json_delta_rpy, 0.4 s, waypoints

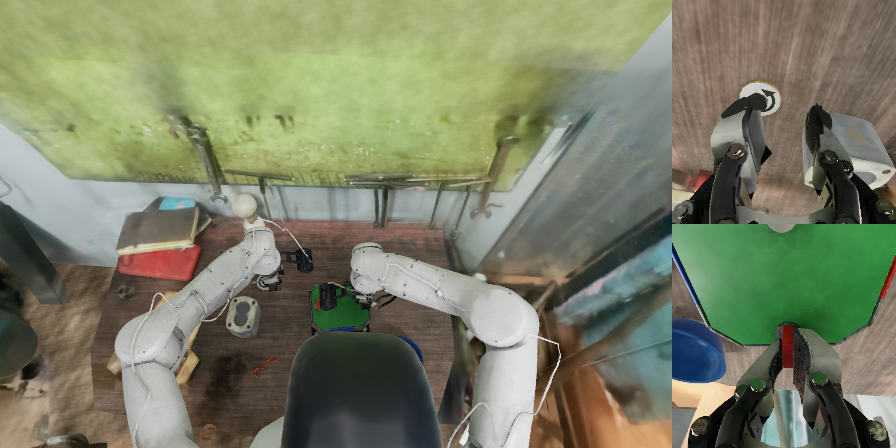R 436 -77 121, 0 -1 -100, 100 9 0, 8. L 499 180 90, 5 -5 -100, -98 -20 -4, 31. Camera 78 20 1211, 49 -1 -87, 1 -100 2

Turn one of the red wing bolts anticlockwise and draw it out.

{"right": {"position": {"x": 0.3, "y": 1.1, "z": 27.4}, "rotation": {"roll": 0.1, "pitch": 0.0, "yaw": 1.9}, "grip": 0.00}, "left": {"position": {"x": -11.7, "y": -22.4, "z": 19.0}, "rotation": {"roll": 4.2, "pitch": 1.1, "yaw": -15.9}}}
